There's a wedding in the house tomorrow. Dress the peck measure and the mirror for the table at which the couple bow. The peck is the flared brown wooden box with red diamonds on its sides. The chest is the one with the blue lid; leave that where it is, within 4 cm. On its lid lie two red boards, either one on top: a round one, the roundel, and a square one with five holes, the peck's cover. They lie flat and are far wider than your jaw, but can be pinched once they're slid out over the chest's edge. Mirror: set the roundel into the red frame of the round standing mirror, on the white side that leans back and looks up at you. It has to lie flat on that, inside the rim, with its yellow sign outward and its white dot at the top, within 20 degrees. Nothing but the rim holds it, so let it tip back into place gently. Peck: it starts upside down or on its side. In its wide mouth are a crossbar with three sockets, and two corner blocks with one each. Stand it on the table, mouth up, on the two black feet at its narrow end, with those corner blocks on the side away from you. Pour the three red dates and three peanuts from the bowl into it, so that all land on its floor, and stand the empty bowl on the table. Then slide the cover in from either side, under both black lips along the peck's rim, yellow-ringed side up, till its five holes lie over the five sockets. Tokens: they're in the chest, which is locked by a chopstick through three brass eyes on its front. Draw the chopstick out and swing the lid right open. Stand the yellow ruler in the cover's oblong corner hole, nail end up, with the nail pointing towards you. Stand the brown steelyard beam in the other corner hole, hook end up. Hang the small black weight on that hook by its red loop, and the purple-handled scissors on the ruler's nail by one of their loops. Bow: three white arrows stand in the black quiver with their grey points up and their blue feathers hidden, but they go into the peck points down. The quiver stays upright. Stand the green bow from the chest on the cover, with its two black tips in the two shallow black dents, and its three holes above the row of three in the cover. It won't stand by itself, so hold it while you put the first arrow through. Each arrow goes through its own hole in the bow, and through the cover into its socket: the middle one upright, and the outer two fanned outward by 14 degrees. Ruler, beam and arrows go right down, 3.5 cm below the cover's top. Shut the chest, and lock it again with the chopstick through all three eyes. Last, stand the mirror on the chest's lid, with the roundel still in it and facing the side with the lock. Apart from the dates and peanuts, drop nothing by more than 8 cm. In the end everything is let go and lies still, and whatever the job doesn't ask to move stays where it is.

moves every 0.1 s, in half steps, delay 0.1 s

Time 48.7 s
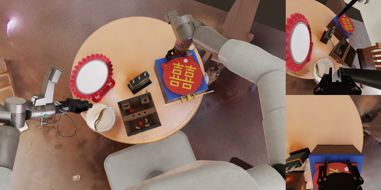C576 R537767354499600503596500527060e583662298 L449739297573565522565442451022e402667205

R503502480e520490503 L524422510491502479500
R505500489 L515444514497500487500
R502500490 L518444511496500484500
R503500486 L528432505493500480500
R505500481 L529422509491500477500
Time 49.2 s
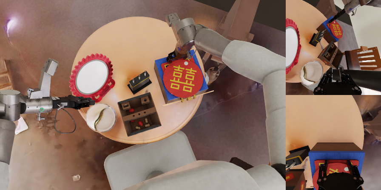C576 R537767351499600503596500527060e586661298 L455725297583554515555429456022e401666208

R503500486 L516446508495502486500e490478516
R501500488 L518446509498500485500e488474514
R502502484 L520438501494500482500
R502502482 L525432500495500480500
R503502486 L520448503498500485500
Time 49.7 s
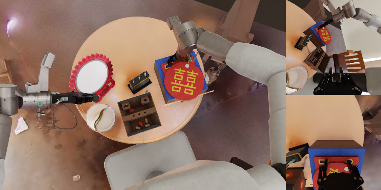C576 R539767347499600503596500527060e589661297 L462709297591539511540417462022e400663211

R501500488 L516456502499500487500
R501500488 L518458502500500485500e491480504
R501500490 L518460502502500486500e489476503
R500500492 L508472500500500494500
R500502492 L506474500500500494500
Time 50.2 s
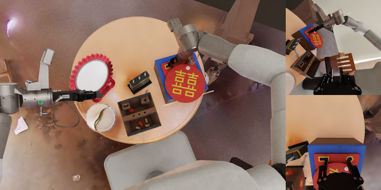C576 R539767345499600503596500528060e591661297 L466702296595530510532412464022e399660211

R500502494 L506476501501500494500
R501500494 L505478503501498494500
R501500494 L505478503e489480501
R500500494 L504482501501500496500e489476503
R499502496 L502484500503500497500
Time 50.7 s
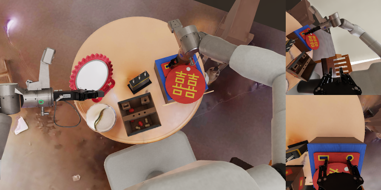C576 R539767344499600503596500527060e592661296 L468697296596526510528410465022e398659211

R499502496 L503482503
L500488502
L500490502
L497492503
L499492504
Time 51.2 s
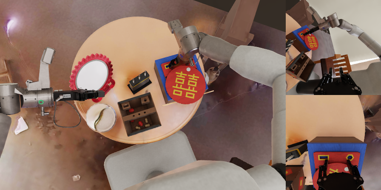C576 R539767344499600503596500528060e592661296 L468696296596525511527410465022e397658211

L499492504
L499492504
L499492504
L499492504
L498494501
L498496501
L500496502
L500496502
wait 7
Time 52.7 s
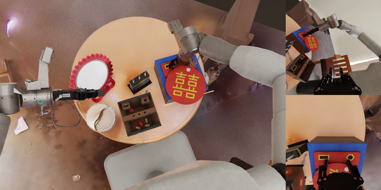C576 R539767343499600503596500527060e594661296 L468695296596524511526410464022e397657211

hold
R499472504
R497444505502500500500
R484448492511510513500
R474468471514518524500
R480488449513520528500
R480492448513520528500
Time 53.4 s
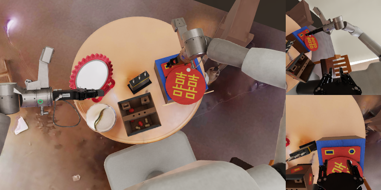C576 R535758340486598513598512517060e604658292 L468695296596524511526410464022e397657211

R483494446514518526500
R483494444513518528500
R485494445513520528500e553508447
R490496442513520528500e548508448
R490498440513518528469
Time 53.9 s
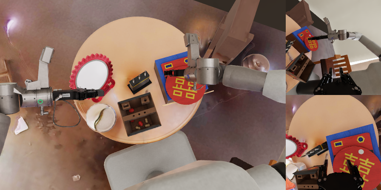C576 R530755330467590529594533503060e617659282 L468695296596524511526410464022e397657211

R495500439513518528469
R495502439512518528474
R498504435512516528490
R501504438513516528500
R506506437512518528500
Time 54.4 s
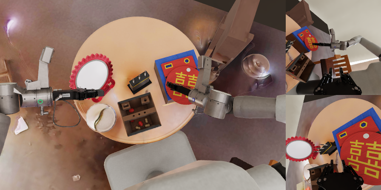C576 R527753317450570551580560494025e624661271 L468695296596524511526410464022e397657211

R507508438512518528500
R505508439512516528500
R509514440512516528500
R514516446512518528500e498542442
R518520447510516527500e496544433
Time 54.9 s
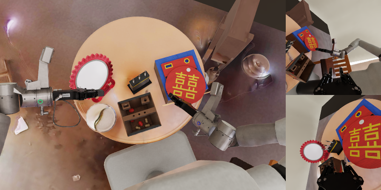C576 R528752305443548567559580492024e625668261 L468695296596524511526410464022e397657211

R521520452509518529500
R525524457511518530500
R524526461511518530500
R529532468509518529500
R529534474509518531500
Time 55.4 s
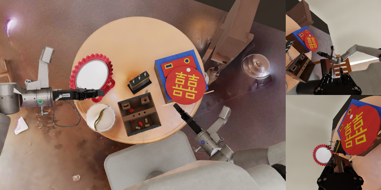C576 R533755296444523580532595495024e621679244 L468695296596524511526410464022e397657211

R534540486509518531500e450546411
R533540494508516527500e444542418
R527532499504512516500
R518526502501508511500
R512520509501506511500
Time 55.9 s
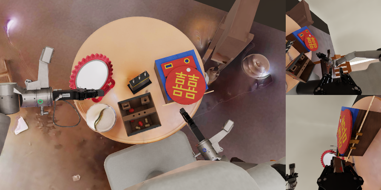C576 R539762294450507586511599498024e611688229 L468695296596524511526410464022e397657211

R510518511504506509500e462518470
R508514510502504509500e463516466
R513516505500506506500
R511514505501504504500
R507512506500502506500
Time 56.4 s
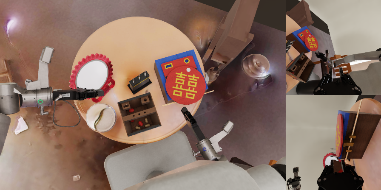C576 R541765296453502588504600499024e604691224 L468695296596524511526410464022e397657211

R506510508502504507500
R505510505e472510487
R501506504e483506487
R506504501
hold
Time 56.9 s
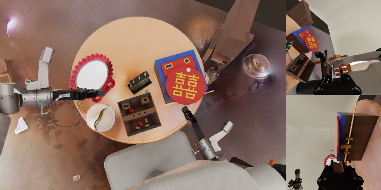C576 R542767298455500589500600501024e599693223 L468695296596524511526410464022e397657211

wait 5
R491498512
R486498523
R486494521
R489494518
R489496518
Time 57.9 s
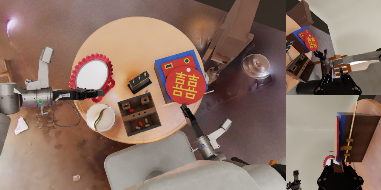C576 R541767301455501589501600500024e599693224 L468695296596524511526410464022e397657211

R487494519e491504496
R491494512e490502491
R498496510
R496498509
R493498513
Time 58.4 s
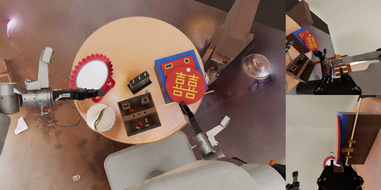C576 R539767304454500589501600500024e597694224 L468695296596524511526410464022e397657211

R492496515
R493498511
R496498507500500502476
R497498503500500502476
R500498502500500500487
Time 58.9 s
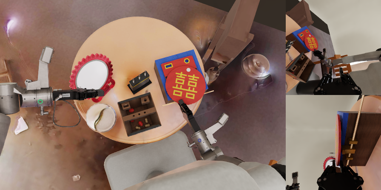C576 R538767305454500589500600500005e597694225 L468695296596524511526410464022e397657211

hold
hold
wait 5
R501472496 L516478504503510505500
R500446492 L531454510506520510500
R487434478508490502496 L547450510508522508500
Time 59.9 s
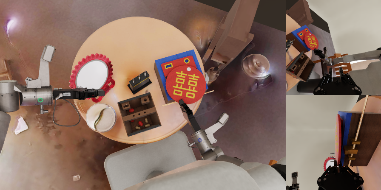C576 R538762305455501589501600500005e600692224 L471692297596527505527412461022e398656214

R471436468514482503496 L548464504507520506500
R469448467514482503496 L544480499503518503500e503468544
R467450467514480502496e516488487 L525488500501510502500e498464531
R464448464516478502496e517488490 L504502501
R471452470514482503496
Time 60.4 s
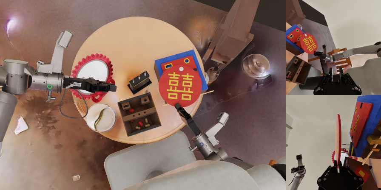C576 R530748297441489580498599512005e608688222 L478686298595530495525414456022e398651223

R467452469514480502496
R461446465516478502496 Le495480505
R465450466514480502496 Le495476505
R465450466514480502496 L496504499
R464448464516478502496e513490499
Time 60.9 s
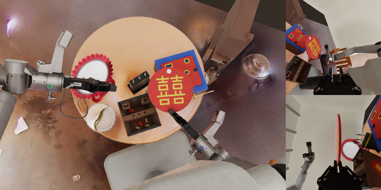C576 R521736289428480566494597523005e612685223 L478686298595530495525414456022e398648224

R465450468514480503496e509492498
R468452471514482503496
R463448466516478502496 Le497480505
R465450466514480502496 Le496476507
R467450469514480503496 L498504500
